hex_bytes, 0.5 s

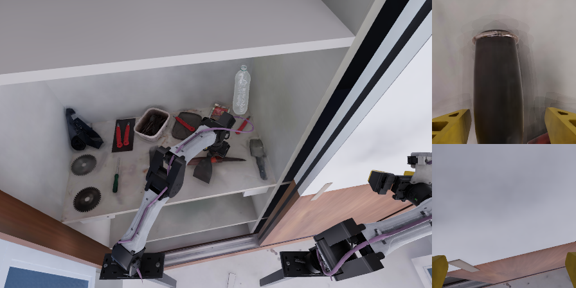R 512 596 306, -2 54 84, 100 4 -1, 94. L 6 876 574, -1 95 32, 89 15 -42, 59. Camera 906, 1 82 57, 100 -1 0

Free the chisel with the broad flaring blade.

80080080080080080000080A8067FD8008008005E0
